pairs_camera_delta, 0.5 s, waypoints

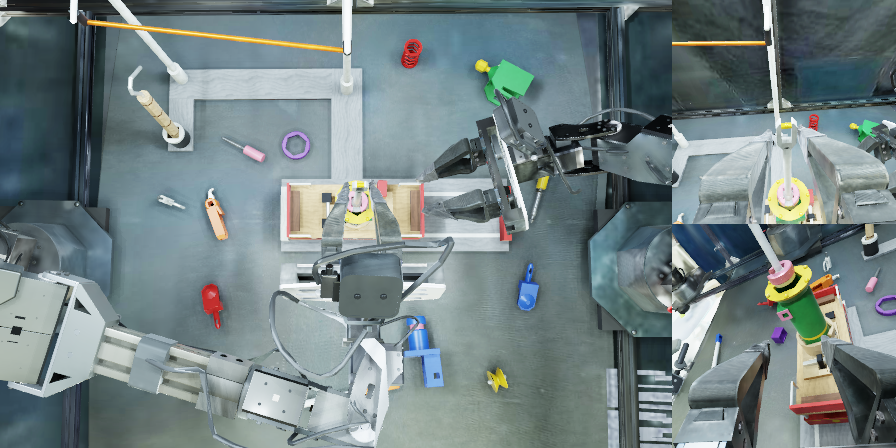R 117 -38 688, -94 25 24, -10 -86 49, 39. L 24 -32 545, 1 -94 34, 100 0 -1, 15. Camera 857, -2 -8 -100

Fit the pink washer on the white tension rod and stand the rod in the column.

R: position x=+0 y=+0 z=+0 rotation rx=+0.0 ry=+0.0 rz=+0.1 grip=+1 | L: position x=+0 y=-1 z=+14 rotation rx=+0.0 ry=-0.2 rz=-0.3 grip=-15
